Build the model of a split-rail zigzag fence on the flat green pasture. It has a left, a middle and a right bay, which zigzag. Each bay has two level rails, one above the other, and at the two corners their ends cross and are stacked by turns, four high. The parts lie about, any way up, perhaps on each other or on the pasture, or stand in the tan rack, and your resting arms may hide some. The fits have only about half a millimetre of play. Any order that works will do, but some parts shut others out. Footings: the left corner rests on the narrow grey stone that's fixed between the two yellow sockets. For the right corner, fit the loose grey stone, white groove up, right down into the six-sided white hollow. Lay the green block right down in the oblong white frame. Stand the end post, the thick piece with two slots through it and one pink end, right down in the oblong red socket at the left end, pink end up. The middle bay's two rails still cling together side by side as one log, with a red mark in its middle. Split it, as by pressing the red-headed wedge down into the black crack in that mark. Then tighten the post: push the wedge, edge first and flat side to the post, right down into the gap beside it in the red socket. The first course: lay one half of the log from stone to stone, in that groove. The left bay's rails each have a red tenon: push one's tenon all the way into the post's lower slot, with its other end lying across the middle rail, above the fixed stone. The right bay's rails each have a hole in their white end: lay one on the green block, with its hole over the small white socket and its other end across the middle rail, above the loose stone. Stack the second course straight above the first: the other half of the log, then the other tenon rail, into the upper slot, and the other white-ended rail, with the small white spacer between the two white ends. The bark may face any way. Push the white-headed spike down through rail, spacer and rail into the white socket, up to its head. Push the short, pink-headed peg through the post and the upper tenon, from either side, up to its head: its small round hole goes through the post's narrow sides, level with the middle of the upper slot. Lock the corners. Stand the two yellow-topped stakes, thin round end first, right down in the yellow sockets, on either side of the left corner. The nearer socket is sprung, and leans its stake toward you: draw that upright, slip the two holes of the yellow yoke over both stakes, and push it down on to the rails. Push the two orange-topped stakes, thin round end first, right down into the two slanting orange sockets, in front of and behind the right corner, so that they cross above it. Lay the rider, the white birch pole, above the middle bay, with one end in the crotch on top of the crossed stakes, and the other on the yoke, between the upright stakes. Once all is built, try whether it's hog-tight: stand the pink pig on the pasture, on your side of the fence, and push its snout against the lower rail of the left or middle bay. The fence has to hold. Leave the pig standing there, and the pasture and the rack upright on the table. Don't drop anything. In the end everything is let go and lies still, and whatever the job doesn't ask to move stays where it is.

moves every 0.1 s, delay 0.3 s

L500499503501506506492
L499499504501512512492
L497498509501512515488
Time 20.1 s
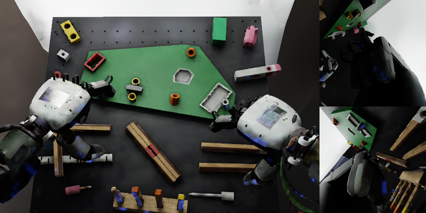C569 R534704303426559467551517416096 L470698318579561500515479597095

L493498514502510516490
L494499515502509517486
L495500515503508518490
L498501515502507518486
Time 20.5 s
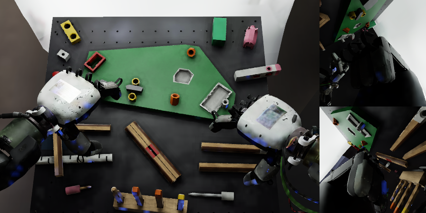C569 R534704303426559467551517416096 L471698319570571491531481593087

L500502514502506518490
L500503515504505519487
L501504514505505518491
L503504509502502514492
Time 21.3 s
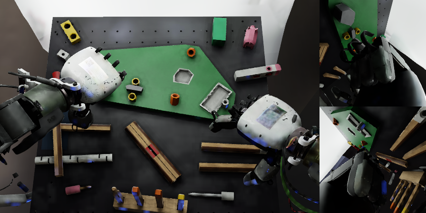C569 R534704303426559467551517416096 L468699329526596490553495584057

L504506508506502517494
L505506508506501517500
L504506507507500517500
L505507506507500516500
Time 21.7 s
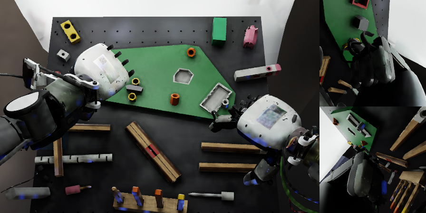C569 R534704303426559467551517416096 L467700334504600497554500584047

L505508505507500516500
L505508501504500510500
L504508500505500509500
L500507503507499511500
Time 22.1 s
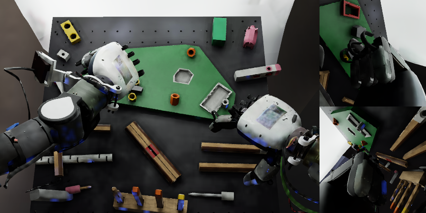C569 R534704303426559467551517416096 L467700338481598509553502585045

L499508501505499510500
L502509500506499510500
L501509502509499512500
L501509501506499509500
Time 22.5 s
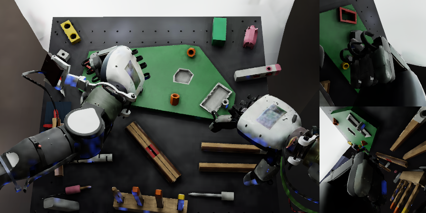C569 R534704303426559467551517416096 L467702340468593517551502586045

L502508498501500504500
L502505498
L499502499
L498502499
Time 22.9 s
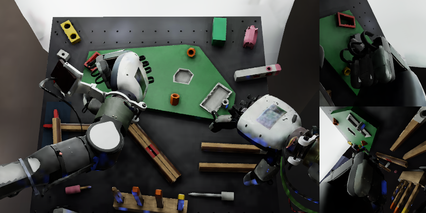C569 R534704303426559467551517416096 L468704341458587525551500586045

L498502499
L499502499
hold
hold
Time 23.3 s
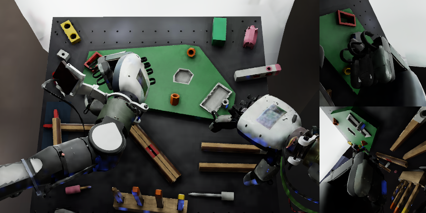C569 R534704303426559467551517416096 L468704340458587525551500586045

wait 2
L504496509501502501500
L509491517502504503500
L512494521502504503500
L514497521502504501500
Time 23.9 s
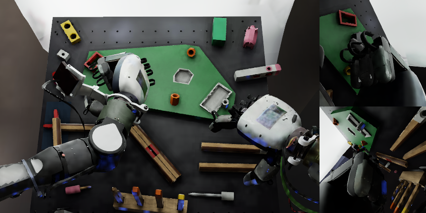C569 R534704303426559467551517416096 L468705341457587525551500586045

L513500517501503501500
L510500514501502501500
L508501511501502500500
L507502509501502500500
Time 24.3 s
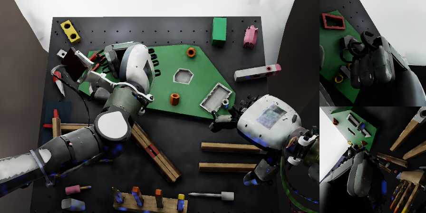C569 R534704303426559467551517416096 L471703347454584529555501584045

L505502508501502501500
L505503507
L505503506500502501500
L505503506
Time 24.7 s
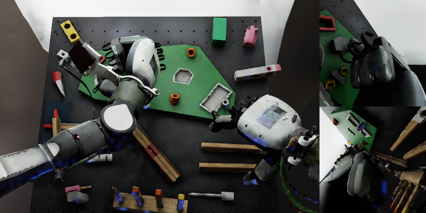C569 R534704303426559467551517416096 L473704351454583531557500582045

L503502504
L502501502
hold
hold
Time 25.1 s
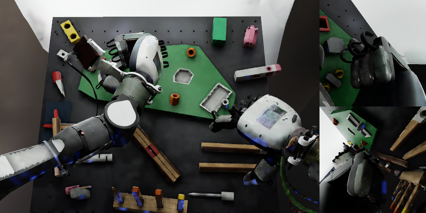C569 R534704303426559467551517416096 L475704354454583533558500581045

hold
L500504500
L499508501
L498511501501500500500
L498512501
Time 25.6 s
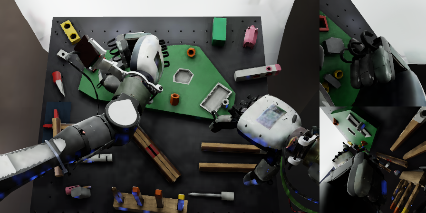C569 R534704303426559467551517416096 L475705354454582533558500581045

L498512500
L499511500
L500506500499500500460
L500503500499500500460
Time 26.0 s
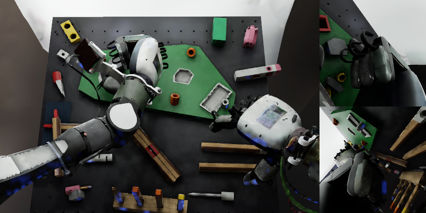C569 R534704303426559467551517416096 L474708355454582534558499581045

L500500500500500500475
L501500500500500500475
L501500500500500500475
L501494500
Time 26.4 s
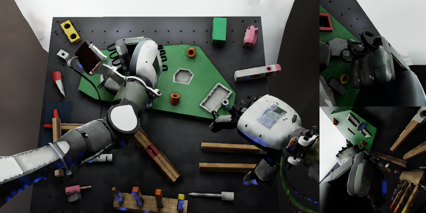C569 R534704303426559467551517416096 L474710355453582534558500581030

L500488500
L500484499
L500480501
L499485502
L498492502
L498497501
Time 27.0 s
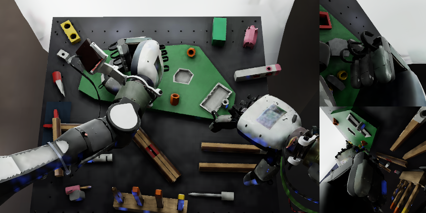C569 R534704303426559467551517416096 L475709354453582533559501581030

L499498500
hold
hold
R497496503494503503492 L501496500500499492490
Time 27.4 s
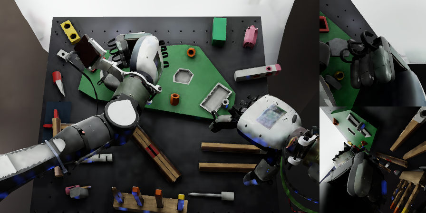C569 R534704303426559467551517416096 L474705355454582533559500581030

R494492507488506506492 L502494499499499484490
R491490514487508506488 L500491499499499482490
R490491517488508506491 L497490499500499482490
R487492518488508507488 L498491498500499482490
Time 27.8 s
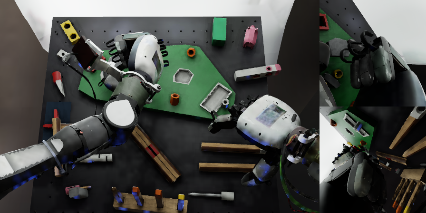C569 R533703303423554465549513414094 L475705354460586532558496582030

R485494519487508507491 L498492498499499483490
R483495520487508507488 L499492498499499483490
R481496521488508506492 L499492498500499482490
R480496522488509507489 L499492497500499482490
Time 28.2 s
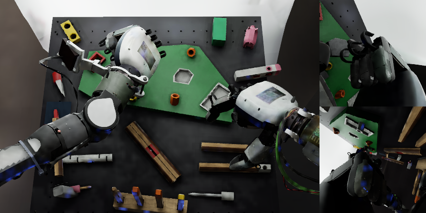C569 R530699308415540466538502408082 L477702353482594530554484583030

R479496522488509507492 L497494496499499484490
R479497522488509506489 L497496496499498484490
R479497522488510506492 L498495496499498483490
R478497522488510506489 L499495496499498483490
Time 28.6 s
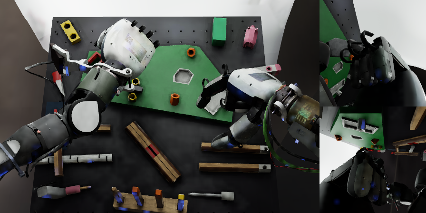C569 R522696317406521472525486404067 L479698352512595528545469584030

R478497522488510506492 L498496496499498483490
R477497522490510507490 L498496496500498483490
R477497522490509508493 L498497497500499483490
R482499515490509504500 L499497497499499483490
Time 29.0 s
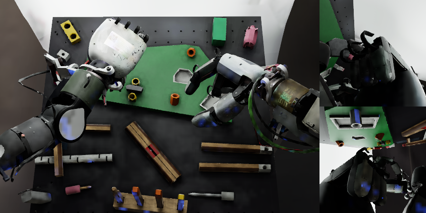C569 R515694325402507484513470405055 L481696350537589525534462586030

R488501509492507499500 L499498497499498484490
R485498512491509502500 L499497498500497483490
R481495516490511507500 L499498498500498484490
R483498511493507506500 L497500499500499490490
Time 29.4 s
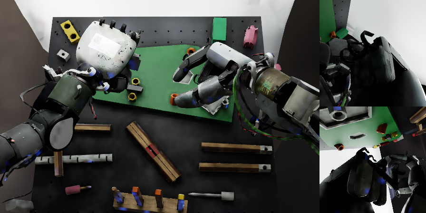C569 R509693332400498498503459409047 L483693348559577524522456587030

R485500508494506503500 L497501499500499491490
R487499509493508503500 L499500499499499489490
R488499509494507503500 L500501499499498490490
R491500505497503502500 L499502500500499494490
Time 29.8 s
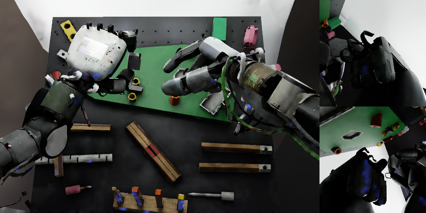C569 R504691337401491509497449414047 L484692347572565524512454588030

R493500504497504502500 L501501499500500493490
R494499505496505502500 L502501498499500491490
R493500504496505502500 L501502498499499491490
R492499503497505503500 L501503498499499492490
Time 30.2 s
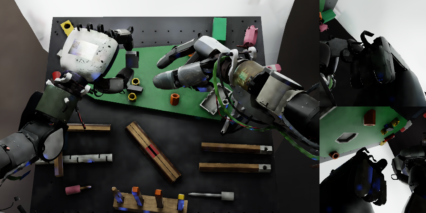C569 R500691340403487520491442419047 L483691347581553525503454589030

R492500503497504502500 L502502498499499488490
R492500503496504501500 L503501498499499484490
R493499502497503501500 L501503499500499490490
R495499500 L501505499
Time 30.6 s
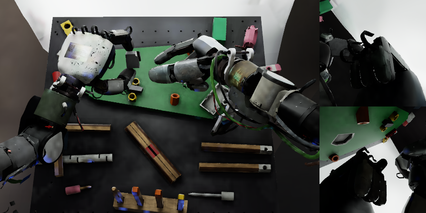C569 R498690342405485529487437423047 L484690347587542525496455589030

R498500499 L501504499
L501502500
L500502500
L500502500
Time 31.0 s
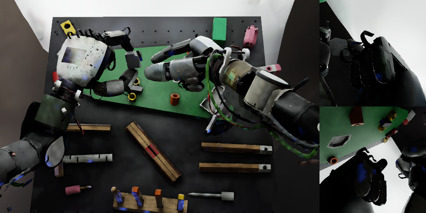C569 R496690343407485532485435426047 L484690346591532526490456589030

L500502499
hold
hold
hold
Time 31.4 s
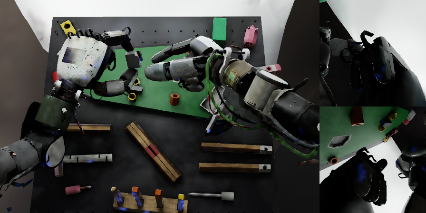C569 R496690343407485532485435426047 L484690346591532526490456589030

hold
R494499502500501502500
R489498504500503503500
R490500501
R490501500
R491500502
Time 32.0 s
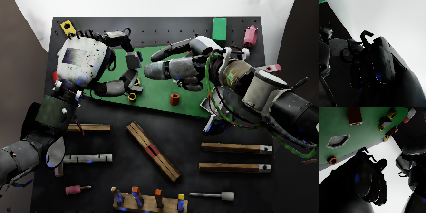C569 R495690344408483534485434426047 L484690346591532526490456589030

R491498504
R492498503
R494499503
R494499503
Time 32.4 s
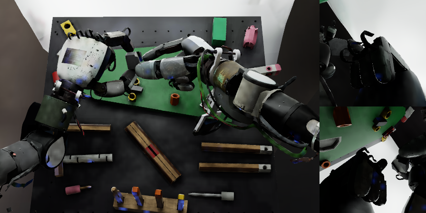C569 R492690344408482534485434426047 L484690346591532526490456589030

R493499504
R495499503
R498499501500500500460
R500500501500500500460
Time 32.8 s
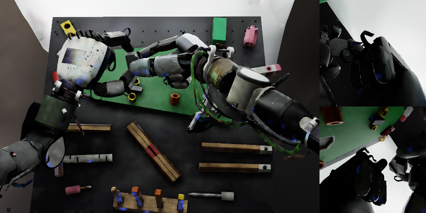C569 R489689345408482534485434426047 L484690346591532526490456589030

R501500501500500500472
R501500501500500499476
R501500501500500499476
R501500501501500500476
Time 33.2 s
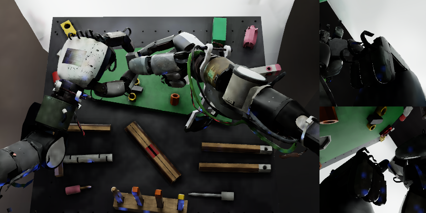C569 R488689346408482535485434426029 L485690346592531525490457590030

hold
hold
hold
hold
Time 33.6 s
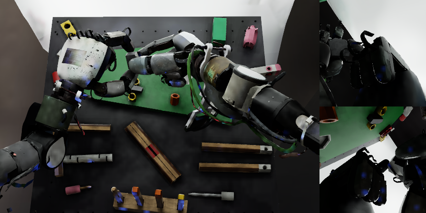C569 R488689346408482534485434426029 L484690346591531526490456589030

L500500500499500500521
L500500500500500500521
L500500500500500500517
L501500500500500500510
L500500500500500500507
